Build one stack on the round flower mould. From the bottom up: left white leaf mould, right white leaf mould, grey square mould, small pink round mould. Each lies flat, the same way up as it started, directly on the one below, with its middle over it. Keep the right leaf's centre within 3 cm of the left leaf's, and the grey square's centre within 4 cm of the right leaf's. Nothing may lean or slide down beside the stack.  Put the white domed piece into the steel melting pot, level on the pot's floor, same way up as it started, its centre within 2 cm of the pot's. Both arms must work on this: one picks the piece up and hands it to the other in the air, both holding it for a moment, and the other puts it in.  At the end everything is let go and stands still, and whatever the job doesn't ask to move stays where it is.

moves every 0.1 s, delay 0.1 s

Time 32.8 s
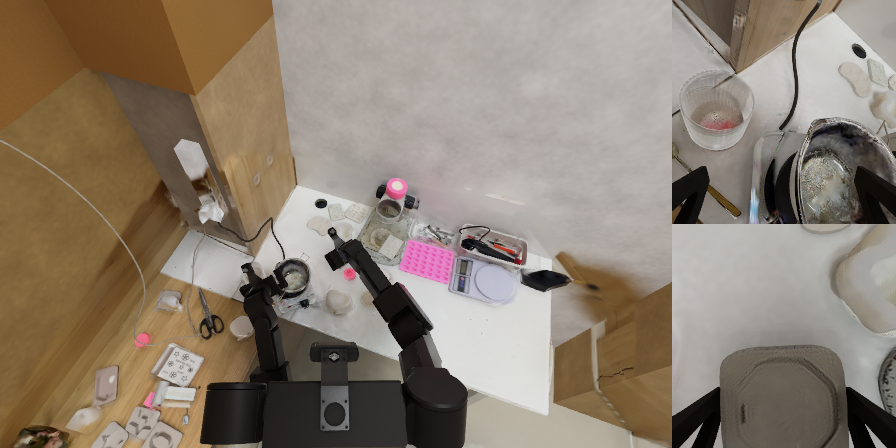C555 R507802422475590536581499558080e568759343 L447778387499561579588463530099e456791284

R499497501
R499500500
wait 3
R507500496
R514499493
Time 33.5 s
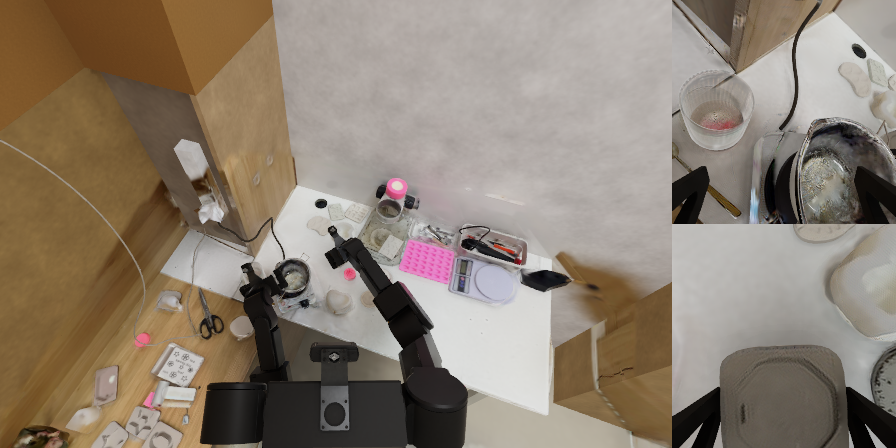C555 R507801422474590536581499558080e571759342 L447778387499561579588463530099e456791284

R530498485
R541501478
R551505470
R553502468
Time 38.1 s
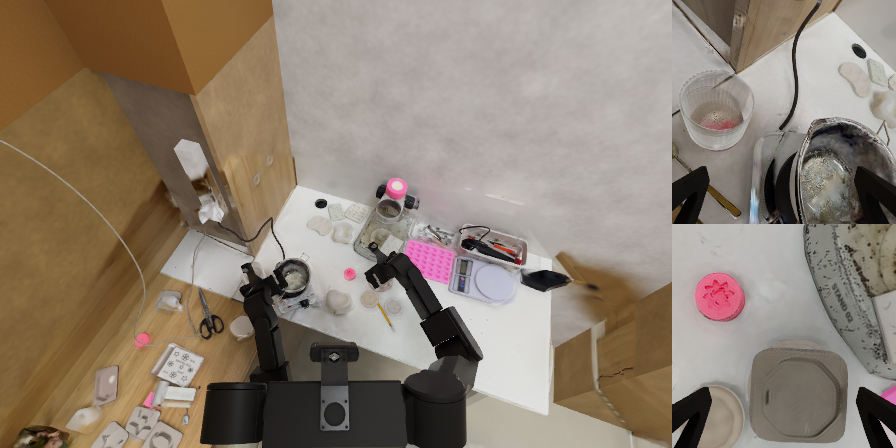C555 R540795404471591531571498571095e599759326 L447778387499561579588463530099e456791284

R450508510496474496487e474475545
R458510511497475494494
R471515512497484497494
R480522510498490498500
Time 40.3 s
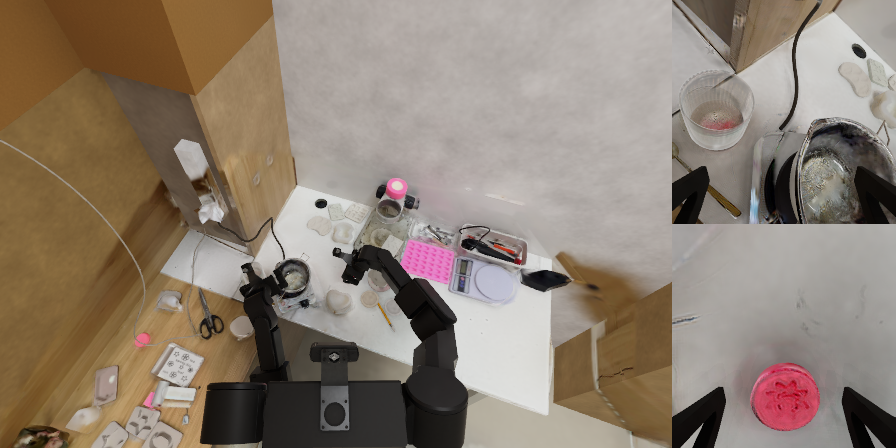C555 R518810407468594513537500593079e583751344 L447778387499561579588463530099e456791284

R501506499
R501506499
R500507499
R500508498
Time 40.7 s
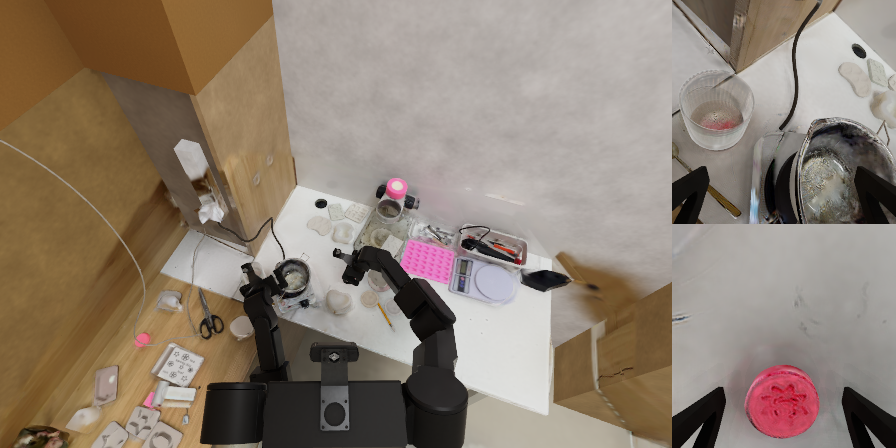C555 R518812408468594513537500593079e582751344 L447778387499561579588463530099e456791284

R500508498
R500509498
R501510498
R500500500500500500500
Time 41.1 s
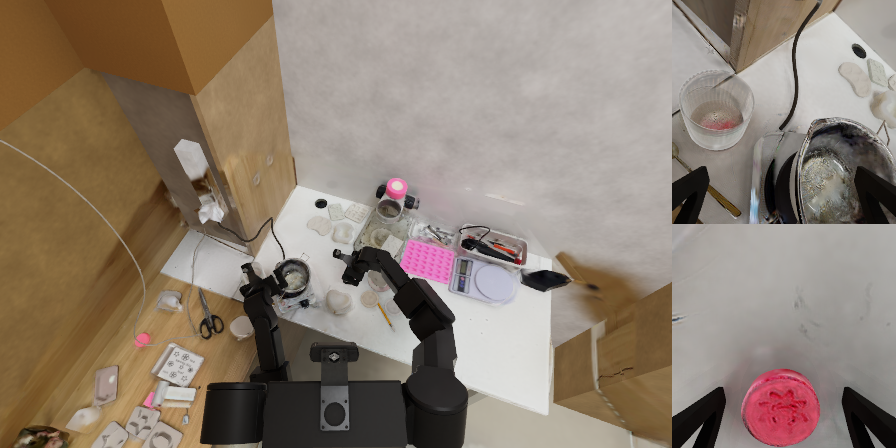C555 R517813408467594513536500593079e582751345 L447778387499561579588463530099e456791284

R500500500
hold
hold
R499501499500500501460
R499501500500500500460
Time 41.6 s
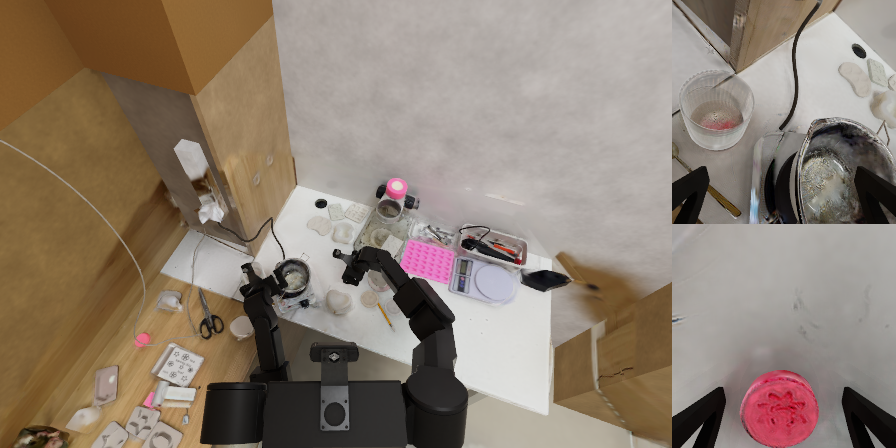C555 R517812408467593513536499593065e582751345 L447778387499561579588463530099e456791284

R501501499500500500466
R500500499500500500484
R500501499500500500485
R501501500500500500485
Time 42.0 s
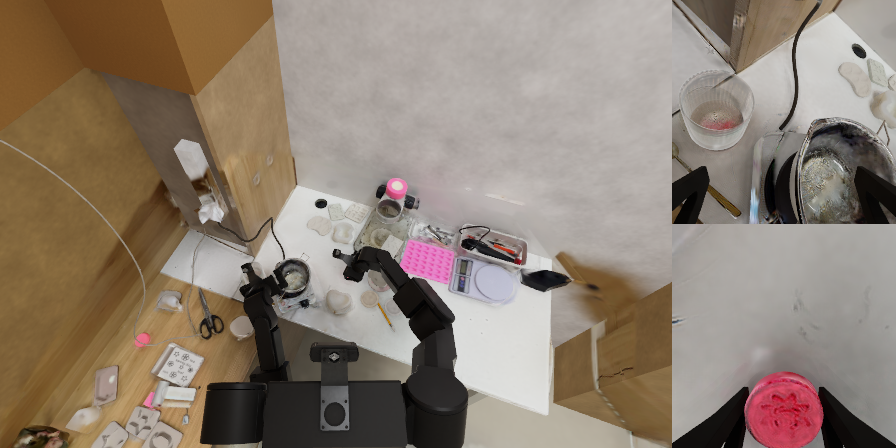C555 R517813408467593513536499593046e582751345 L447778387499561579588463530099e456791284

R501495499
R500487499
R500474500
R500463502
R503464505503500502490
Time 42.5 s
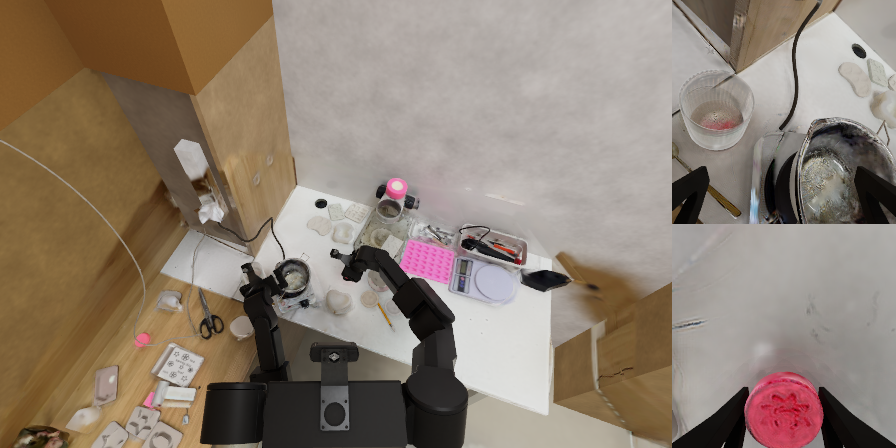C555 R515807405468594510534501594046e582751345 L447778387499561579588463530099e456791284

R508469509503501501490
R508482506
R505490505
R506495503
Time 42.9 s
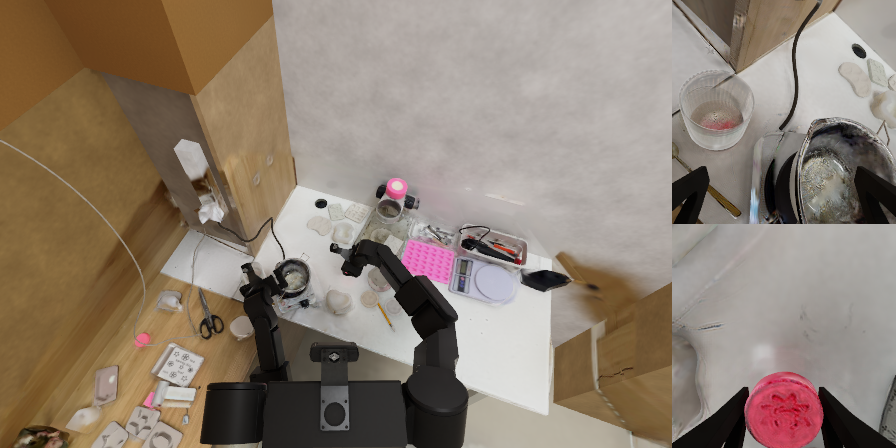C555 R515800407468594512535500594046e584749345 L447778387499561579588463530099e456791284

R506495504
R506495503
R505496503
R504497502
R501498501
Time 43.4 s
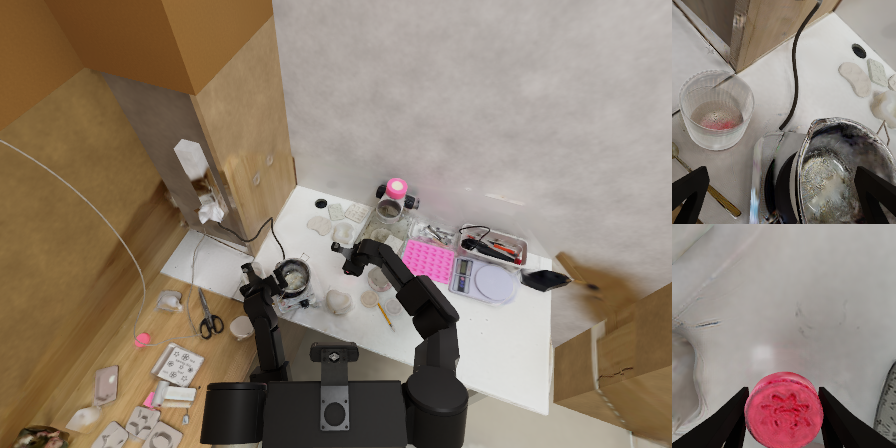C555 R517799407468594513535499594046e585749345 L447778387499561579588463530099e456791284

hold
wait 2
R508499499
R515498498
R531497495
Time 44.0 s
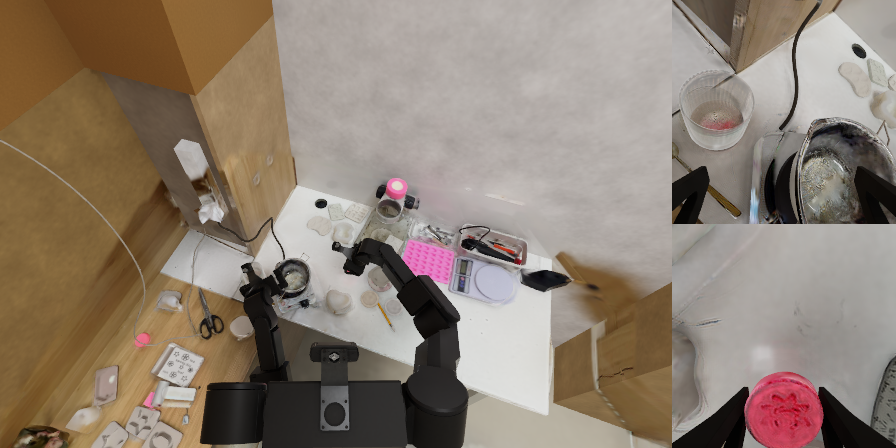C555 R519798408467594513535499594046e588748344 L447778387499561579588463530099e456791284

R541497491
R552498488
R556500485
R544512484
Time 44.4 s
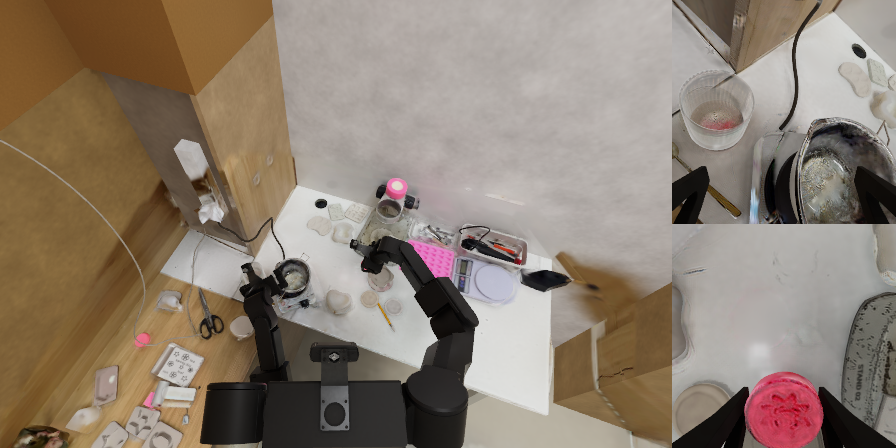C555 R538793406467593515535498593046e599746339 L447778387499561579588463530099e456791284

R530520487
R510524490
R502525493
R499523494
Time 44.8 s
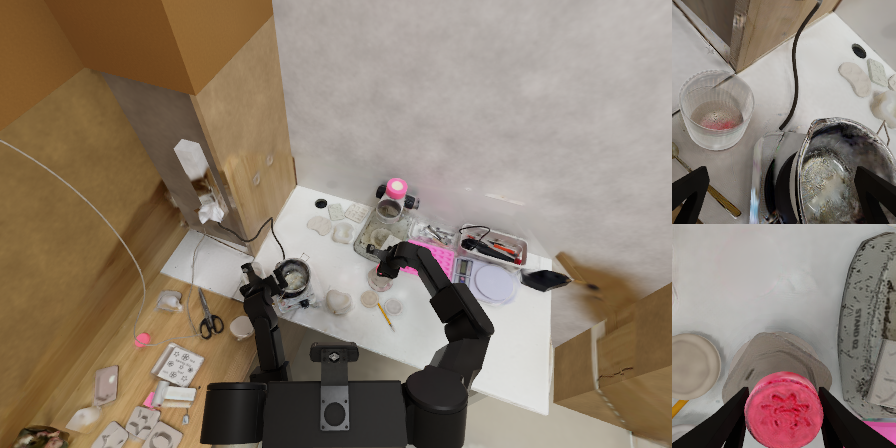C555 R547797404468593516536497593046e606745335 L447778387499561579588463530099e456791284

R497521493
R495517493
R493514493
R492512494
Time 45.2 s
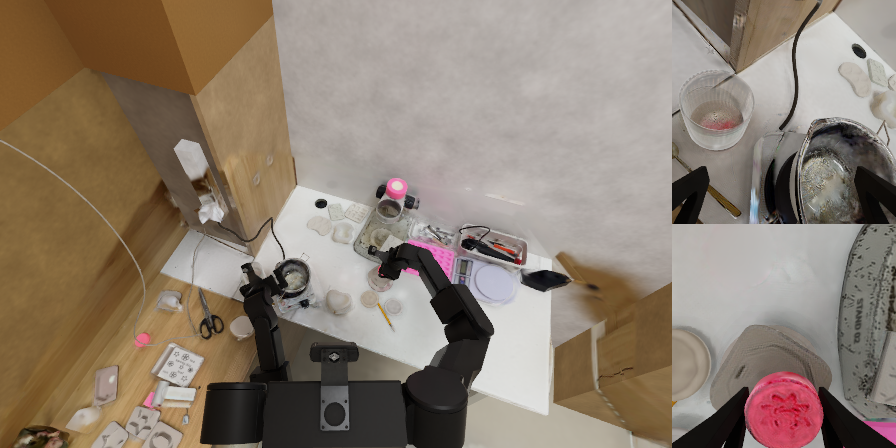C555 R548800405468593516537497593046e606746334 L447778387499561579588463530099e456791284

R492511494
R492511494
R493511493
R494509494
R498505497
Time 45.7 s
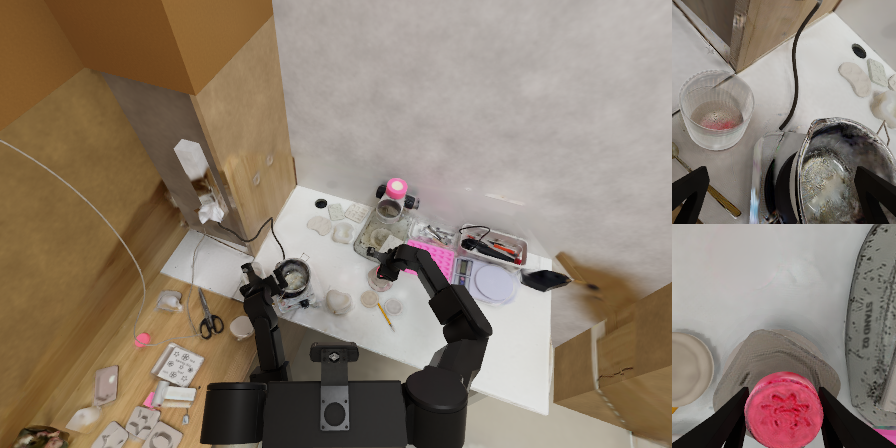C555 R547801404468594514536498593046e605746334 L447778387499561579588463530099e456791284

hold
hold
hold
hold
R499500500500500500534
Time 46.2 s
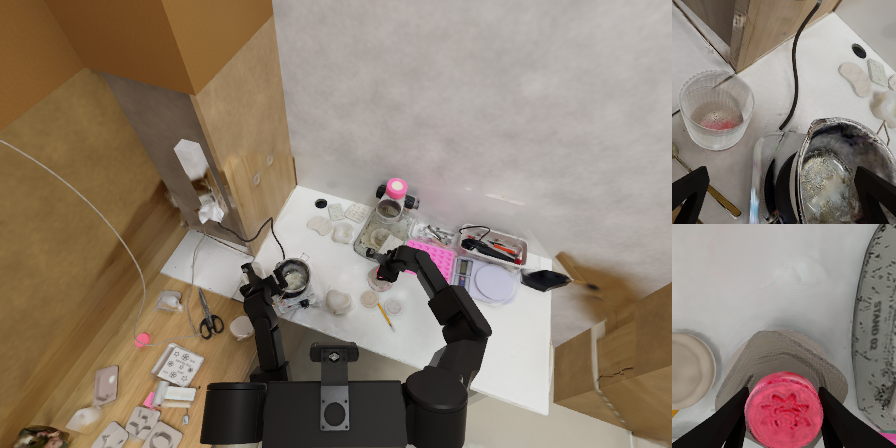C555 R547802403468594514536499593046e605747334 L447778387499561579588463530099e456791284

R500500500500500500534
R499500500500500500525
R500500500500500500506
hold
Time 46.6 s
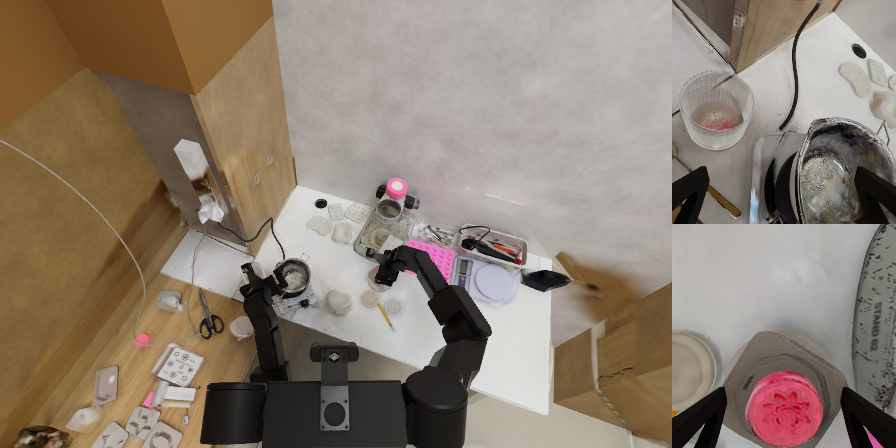C555 R546802403467594514536499593078e604747334 L447778387499561579588463530099e456791284

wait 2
R500494500
R500489500
R500479501
R500472502
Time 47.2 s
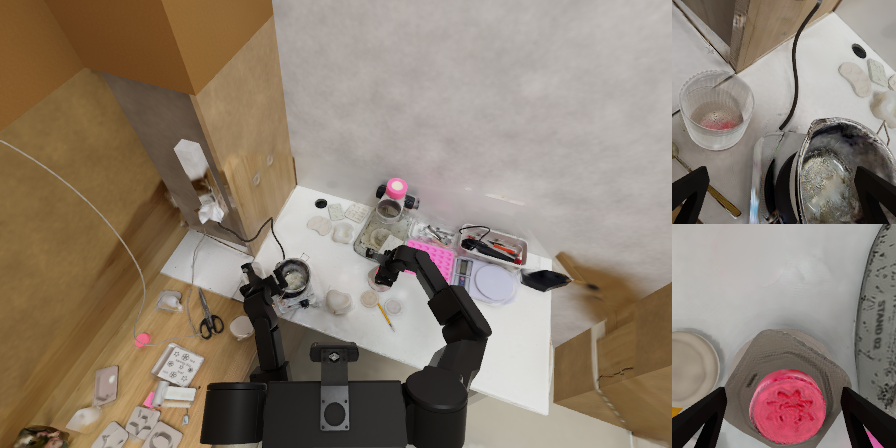C555 R546801402468594511536501593078e605747334 L447778387499561579588463530099e456791284

R505471494503496506500
R511470488505494512500
R525485478505492516507
R528501468505490520507
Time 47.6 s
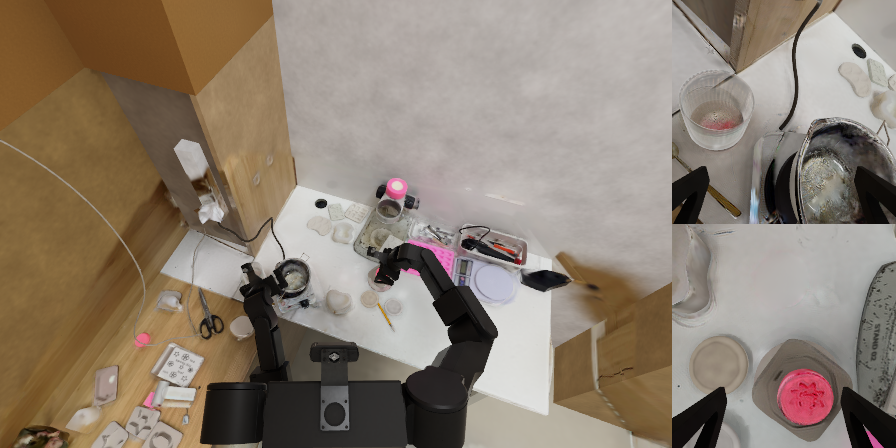C555 R545790398450586512524500597080e610746329 L447778387499561579588463530099e456791284

R528516460502490521508
R528515462502489520505
R528510469502491521506
R526508471502492522500
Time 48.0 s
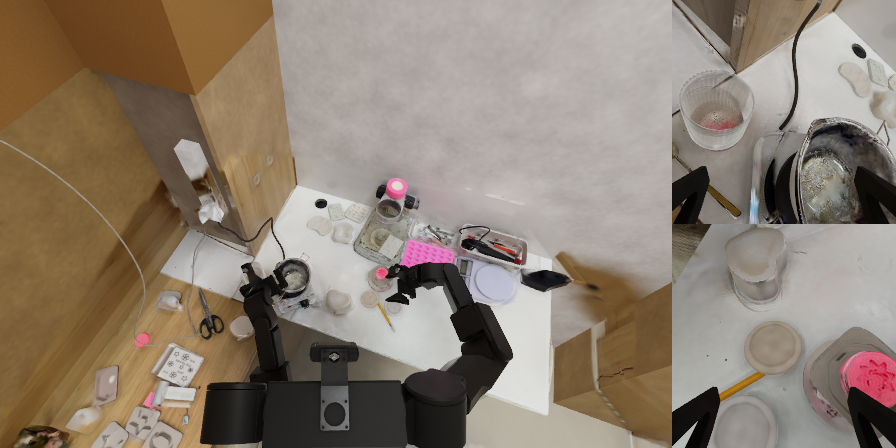C555 R553795381424565501502501600089e617750318 L447778387499561579588463530099e456791284

R518516479501495517500e501513482
R501517486501497515500
R502521489501495504500
R509519493500498498500e510482507
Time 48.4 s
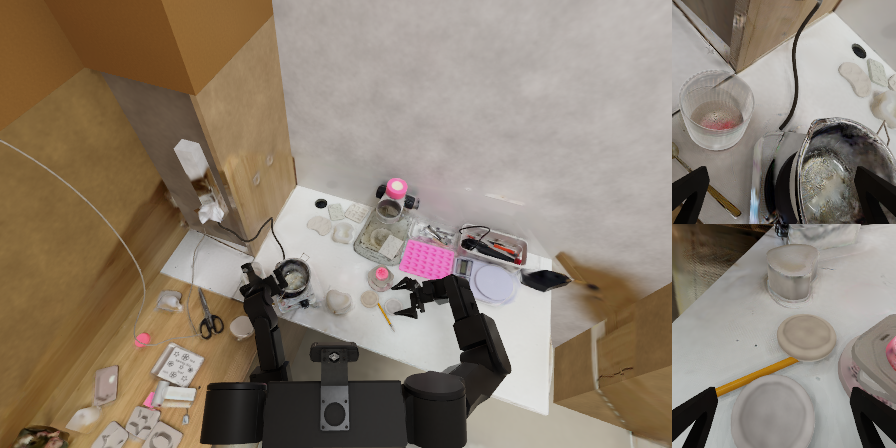C555 R555805373412548495495501600090e617754313 L447778387499561579588463530099e456791284

R510506503e508486506
R511500502500500497500
R509498503
R509497504
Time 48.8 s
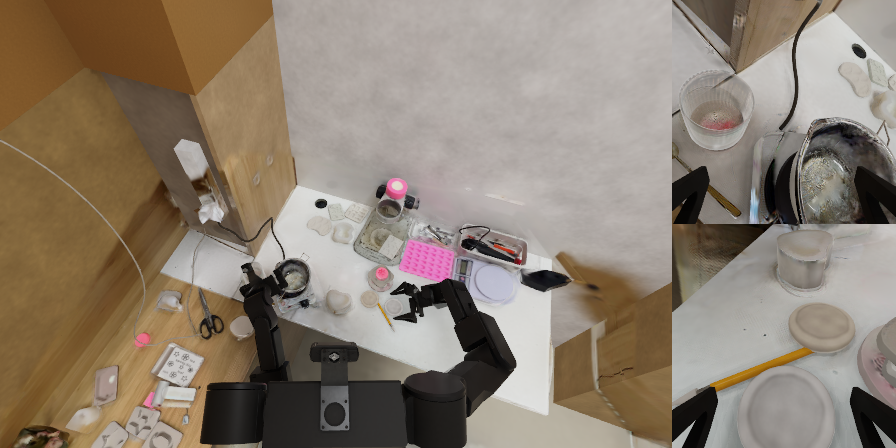C555 R556807373412548496496500600090e618751315 L447778387499561579588463530099e456791284

R508497504
R508497503
R507497503
R504498501
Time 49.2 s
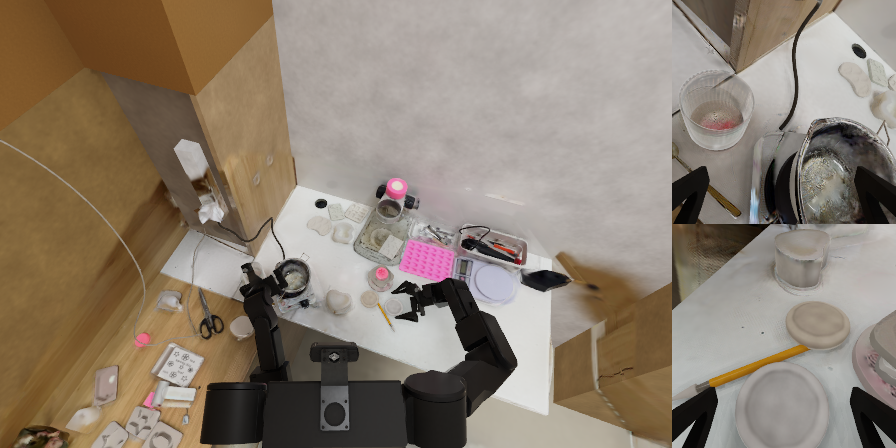C555 R557806374413549497496500600090e619751315 L447778387499561579588463530099e456791284

hold
hold
hold
R500504500
R501508500
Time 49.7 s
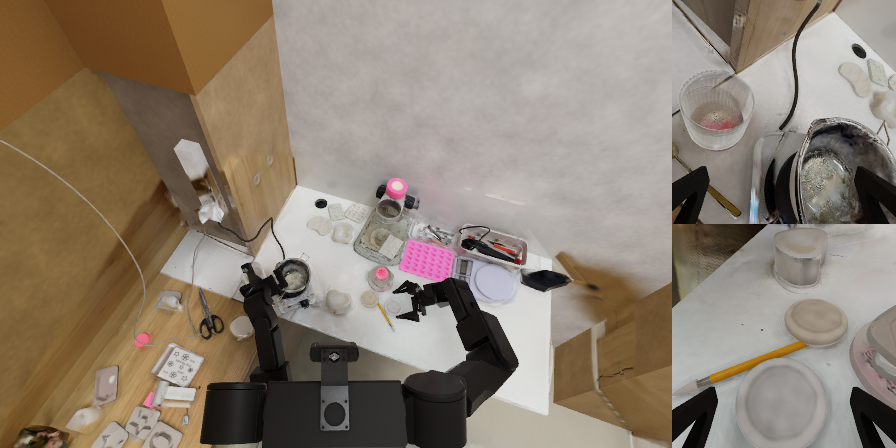C555 R558806374413549497496499600090e619750315 L447778387499561579588463530099e456791284

R502512499
R501513499
R499512499e500495506
R498510499e499495507
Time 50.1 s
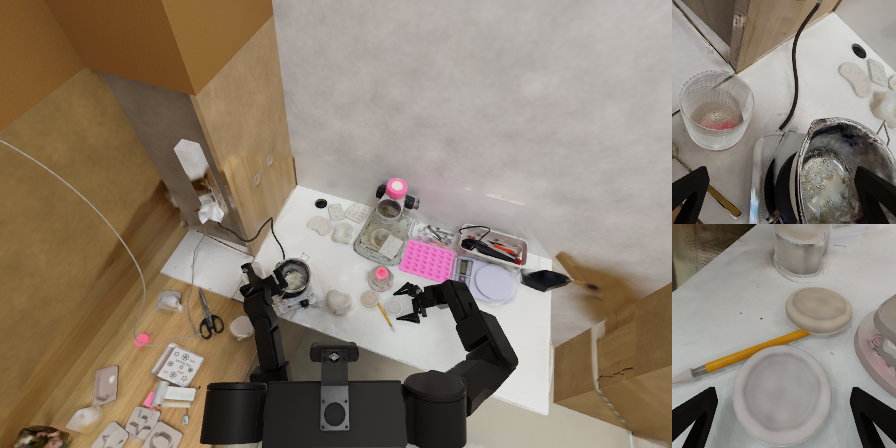C555 R559811374413549498496499600090e619750316 L447778387499561579588463530099e456791284

R500506498
R503503500
R502501500
hold
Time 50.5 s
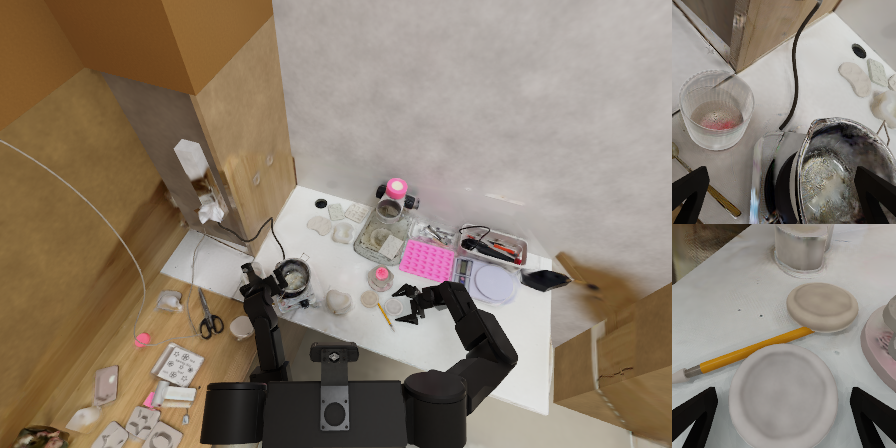C555 R558812373413549497496500600090e619749317 L447778387499561579588463530099e456791284

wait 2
R501501500500500500461
R501501500500500500461
R501501500500500499475
R500500500500500500485
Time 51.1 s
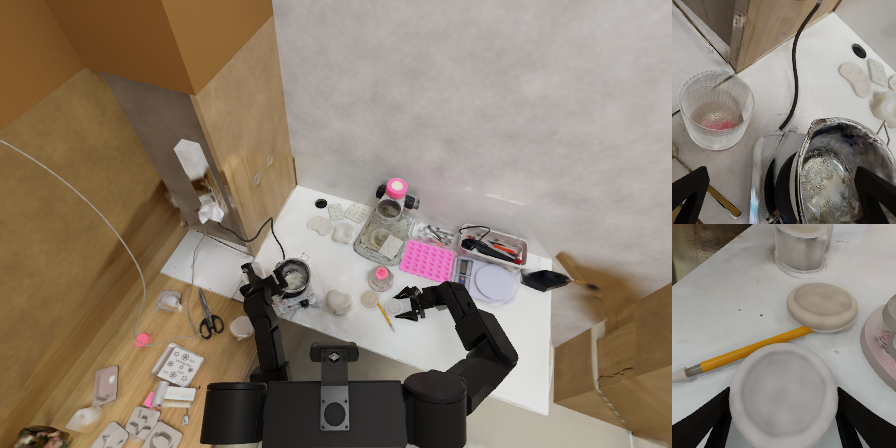C555 R558812373413549497496500600067e619749317 L447778387499561579588463530099e456791284

R500500500500500500485
R500500499500500500485
R500494499
R500487499
R500476499
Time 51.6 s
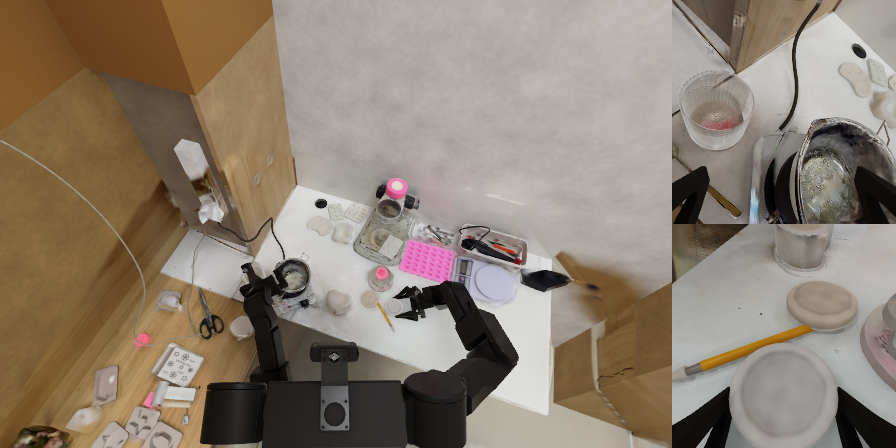C555 R559811373414551496496500600067e619748317 L447778387499561579588463530099e456791284

R498465500
R497468501e511488496
R497476500e510486499
R501493495
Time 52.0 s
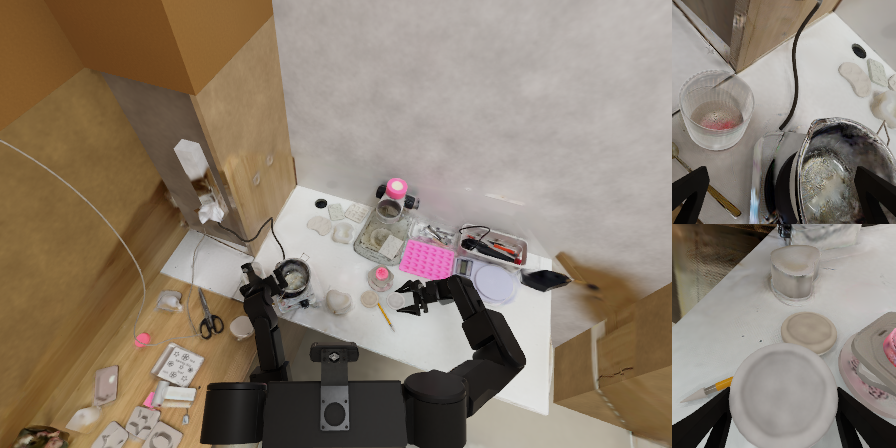C555 R560800374414551498497500600067e623745315 L447778387499561579588463530099e456791284

R497493500
R495497499
R495497500
R495497500
R495497500
R496498499
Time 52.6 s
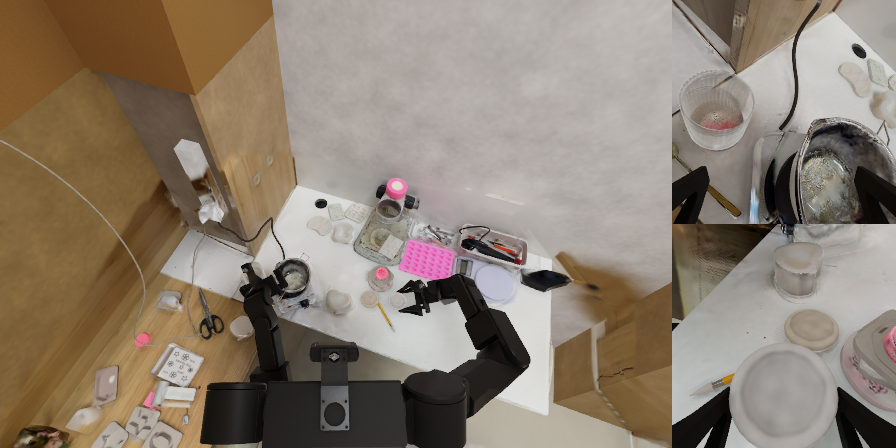C555 R560799374414550498497499600067e624744315 L447778387499561579588463530099e456791284

R497499499
R498500500
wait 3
R496495500501503500490 L503494502498503499500
R492489500503506500490 L507488504496505498500
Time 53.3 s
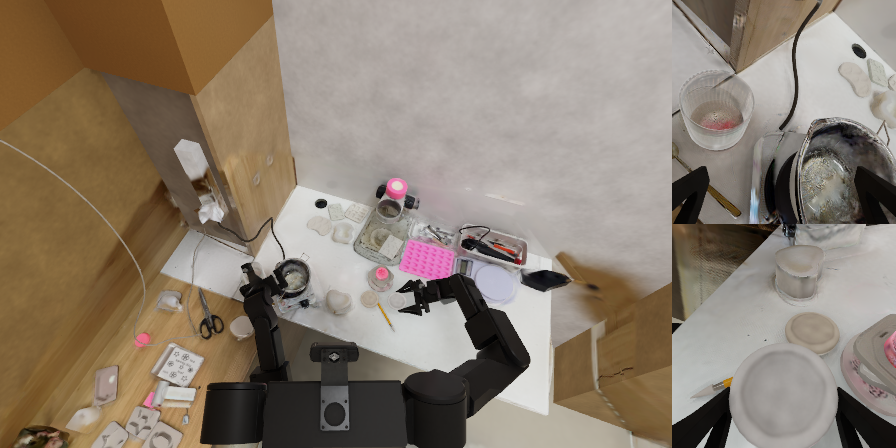C555 R559798374415552498497500600067e624744313 L448779386501564577588463530099e454790287

R482477499508511501490 L511474511495508497500e474493534
R479474495509516500490e514503464 L514464515495511496500e465489545
R475472492511518500490e513504462 L517464515496513499500
R471472493513518499490 L524470512494511497500
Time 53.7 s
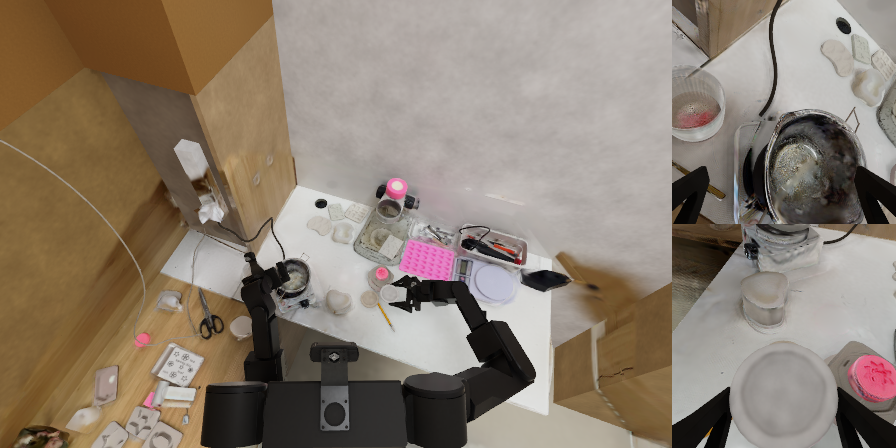C555 R551788378418550527523486596067e626748304 L452769390514571569589461522099e441785299

R463474494514518502490 L533479509494511496500e404456552
R460477495514519502490 L518485507495512508500e412448551
R457481498514519503490 L526489506495509502500
R454481496514518504490 L541492504494510499500
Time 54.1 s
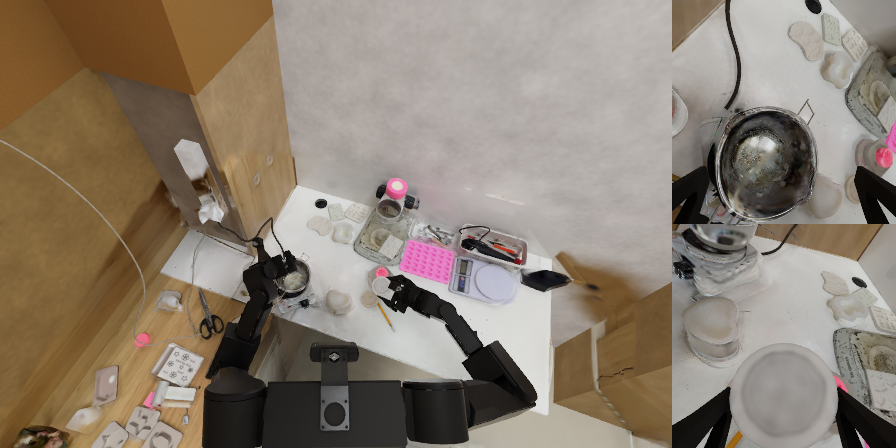C555 R542781380431544558548468582067e624755294 L463762392526575561589456515099e419772314

R459483500513520504490 L539495503493509498500e495471536
R461483500513520505490 L533493506495509500500
R461486501512521504490 L527492507495507500500
R460490500511521504490 L532496505492507498500e507477528
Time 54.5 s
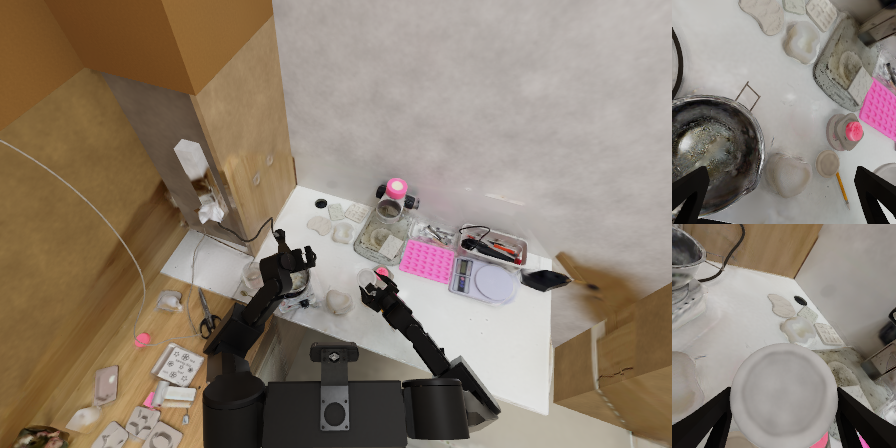C555 R530773384456527586571452552067e606773289 L479759393537578551588453507099e418763328

R458492500511520505490 L535494505494508499500
R461496501510520504490 L535491506495507498500
R467503503507518502490 L538495503493508497500e518483523
R469506503505516502490 L536497503494507498500e517482522
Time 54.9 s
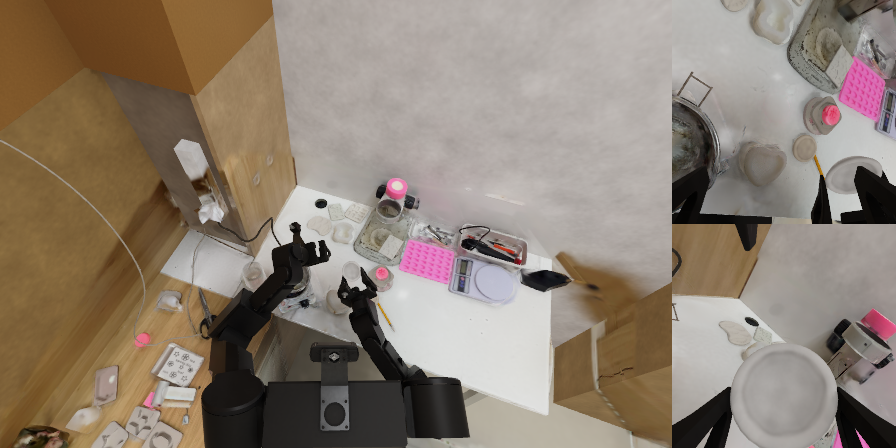C555 R516764386488504599584448512067e575787288 L494756394547580536586449501099e423755338

R479508502503513501490 L528502502496504499500
R482511500500508501490 L524510496497503500500
R492511499499504500490 L519516492498502500500
R496511498 L514520490e501501500
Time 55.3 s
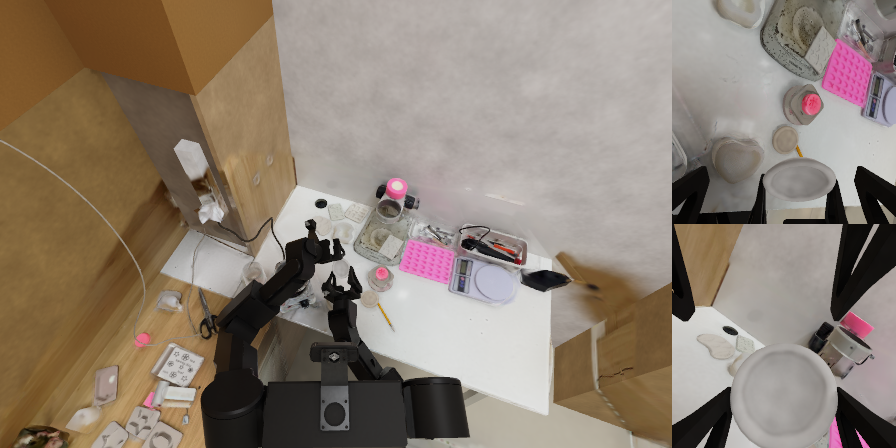C555 R510763388501497600585448498067e561790288 L502756394550580533585448498099e428752342

R499508497e506499503 L510522489e496499499
R499507497e508499504 L506516490
R497507498 L500507495
R503505501 L500504495
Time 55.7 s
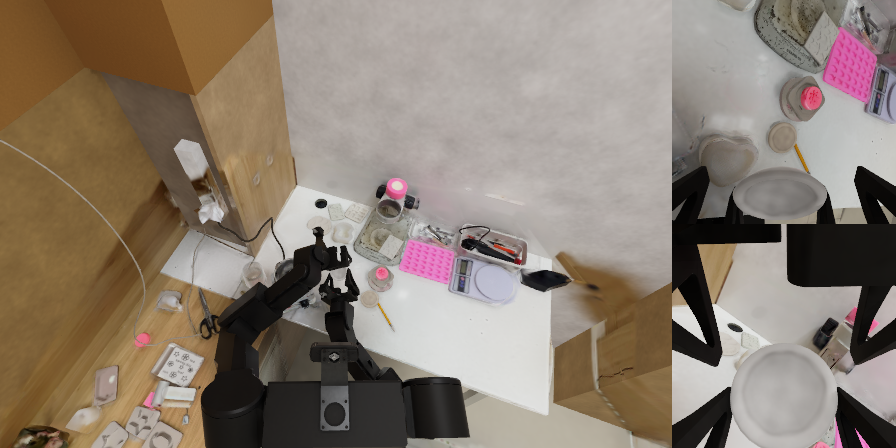C555 R508765386501499600586449499067e560790288 L507762391550581531585448499099e429753342

R503503500 L500503496
R502502500 L500501497
L500501497
L500502498
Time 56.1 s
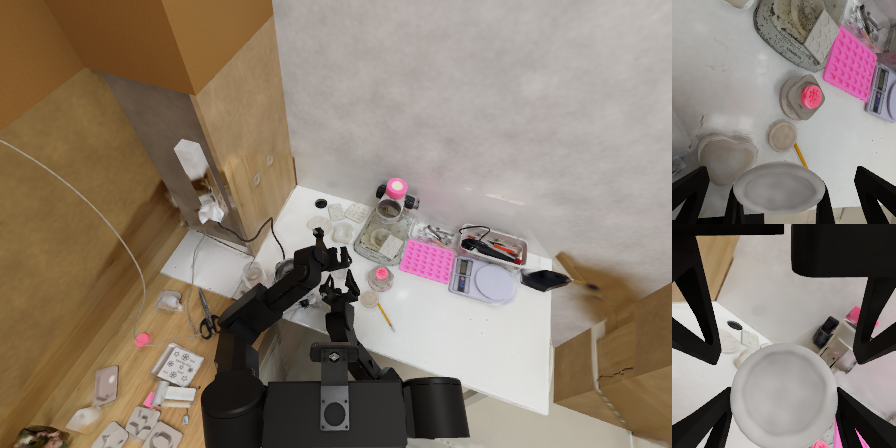C555 R509766386501500600586448499067e561790288 L508762391550581531585448498099e429753342

L499502499
hold
hold
hold
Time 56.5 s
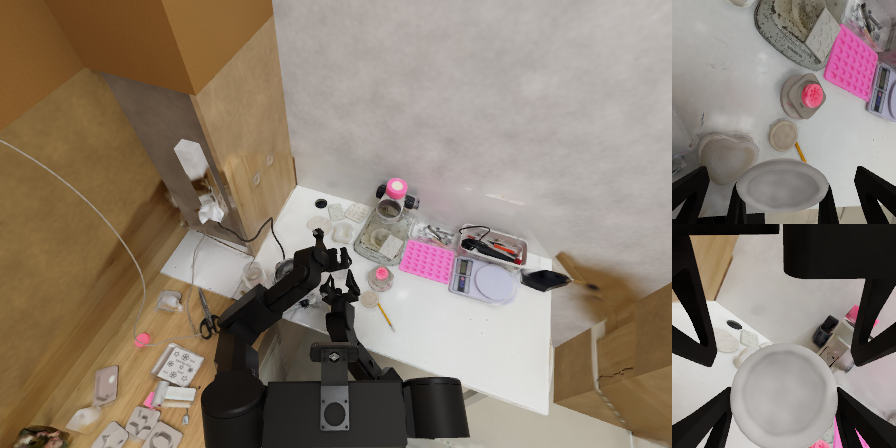C555 R509766387502500600586449498067e561790288 L507763391550581531585448499099e429754342

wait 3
L501502499499500500491
L503504499499500500491
L504505499500500501487
L505506498499500501492e498492505
L504505499e497492505
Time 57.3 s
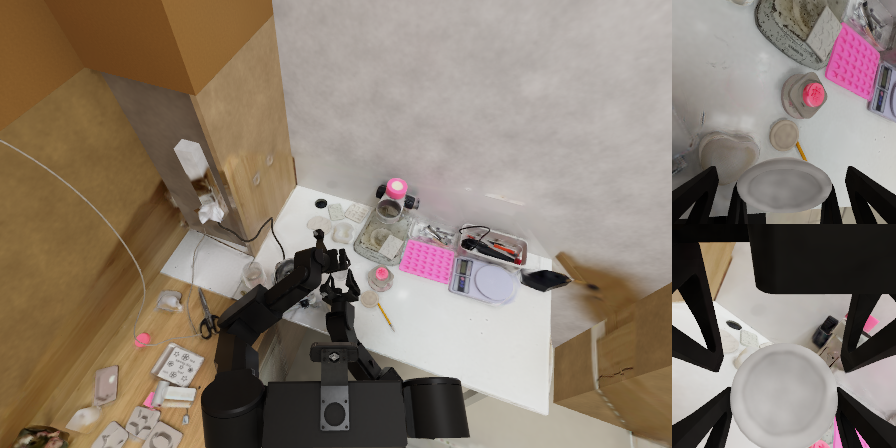C555 R509766387502500600586449498067e561790288 L509765389551581530585447500082e429754342

L498499503
L497493507
L498494506
L498495506
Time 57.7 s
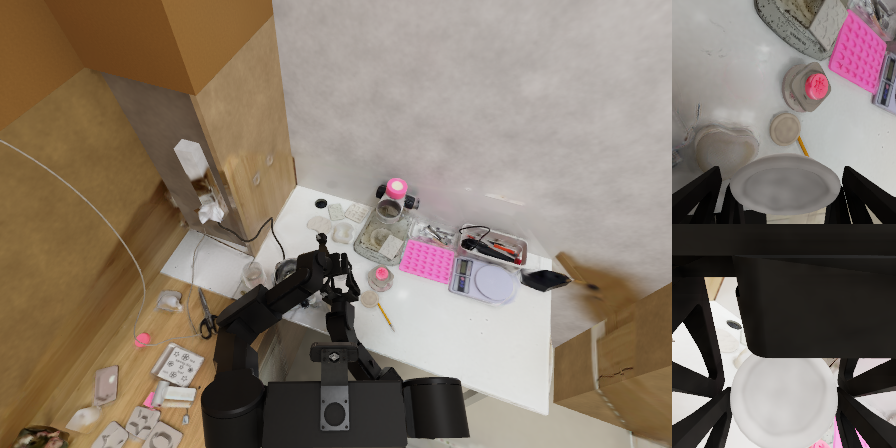C555 R509766387502500600586448498067e561790289 L509767388549582528586449499082e428753342

L498495506
L499496505
L499498503
L499498502
hold
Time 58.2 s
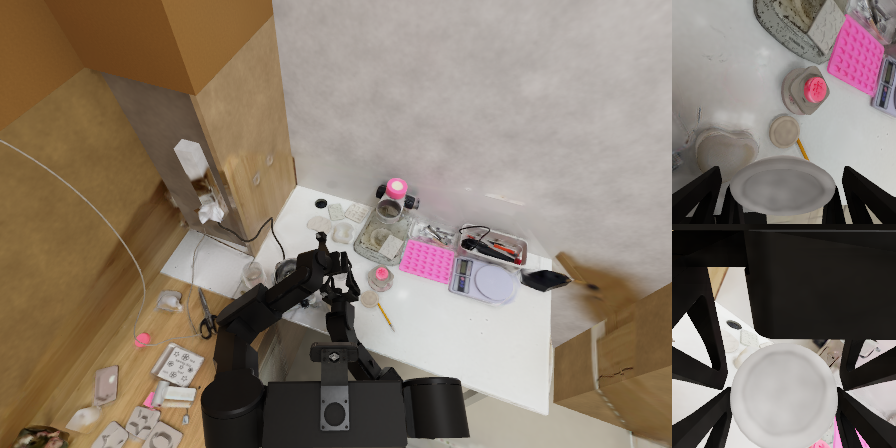C555 R509766387502500600586448498067e561790289 L509765389549582529586449499082e428752343

hold
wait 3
L499499502
L499498504
L499499504
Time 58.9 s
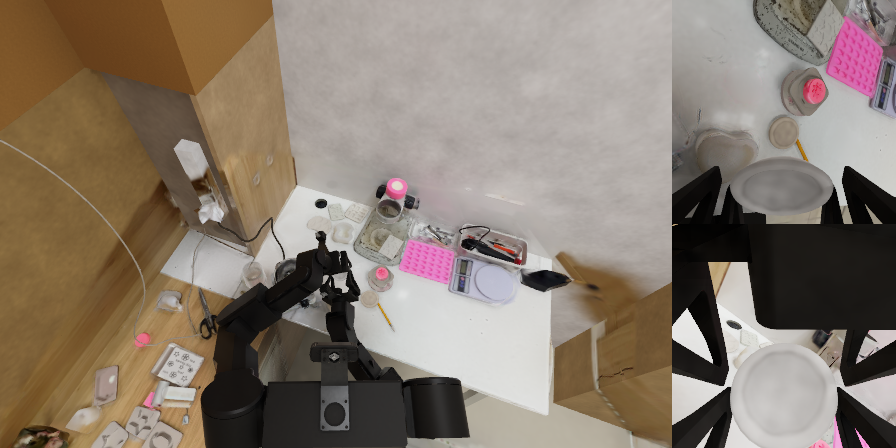C555 R509766387502500600586448498067e561790289 L509764390550582530586448498082e428752343

L499501502
L499504501
L499503501
L499504500
L499504500
L499503500
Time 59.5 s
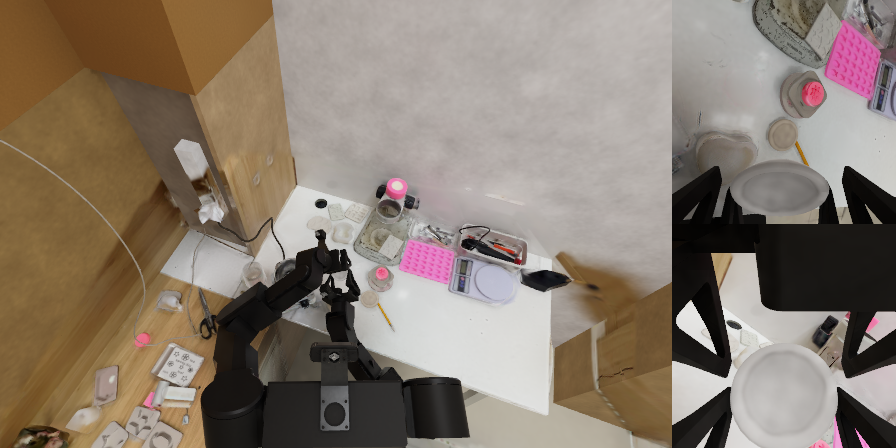C555 R509766387502500600586448498067e561790289 L509764390549582530586449498082e428752343

L499502500
hold
hold
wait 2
L500501500500500500472
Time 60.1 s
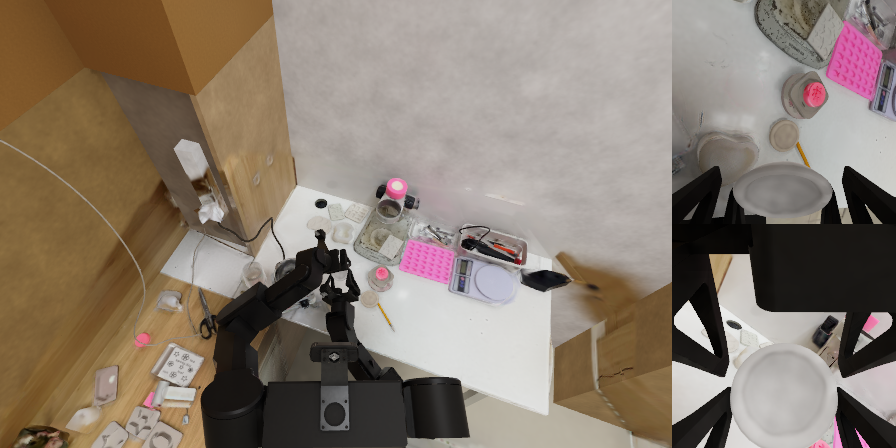C555 R509766387502500600586448498067e561790289 L508764390549582530586449499082e428752343

L501501499500500500472
L500501499500500500485
L501500500500500500491
L500500500500500500491
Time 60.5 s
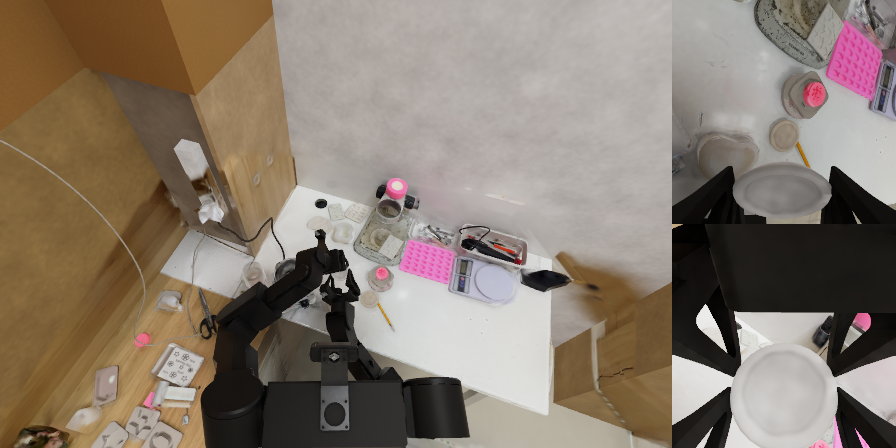C555 R509766387502500600586448499067e561790289 L508764390549582530586449499065e428752343

L500500500500500500491
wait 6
R500500500500500500534
R500500500500500500534
R500500500500500500526
R500500500500500500507
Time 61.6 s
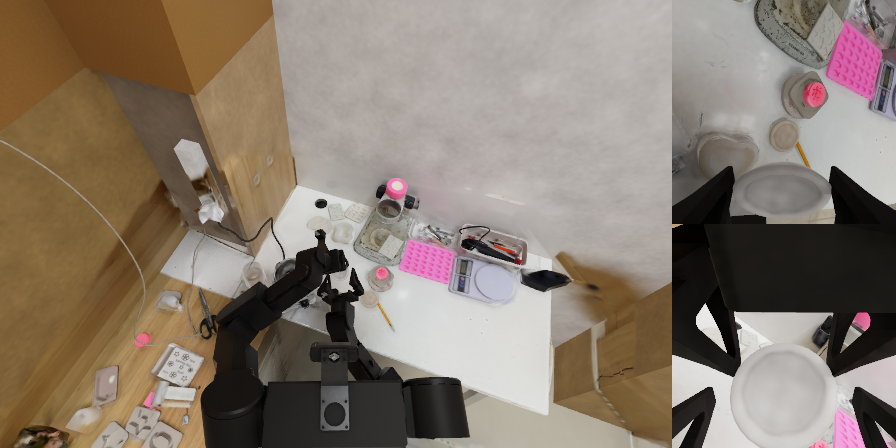C555 R509766387502500600586449498098e561790289 L508764390549582530586449499065e428752343

hold
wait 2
R501503494
R503506489
R510508480501499503500 L497495504500502501490
